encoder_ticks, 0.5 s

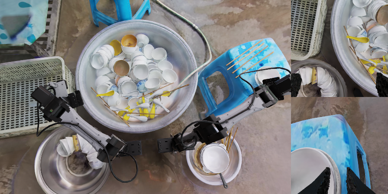R joints -65 103 106 -42 0 22, 214 -616 559, 32 -70 -64, -94 -16 -30, 23. L joints 48 86 101 -82 15 31, 243 359 550, 44 10 -89, 23 -97 0, 93. Camera -21 24 1418, 27 -2 -96, -9 -100 0
1304,3225,3254,1570,2044,2304,23,2595,3029,3200,1115,2223,2404,93

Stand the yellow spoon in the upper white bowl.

1304,3222,3260,1561,2042,2301,24,2595,3029,3200,1115,2223,2404,94
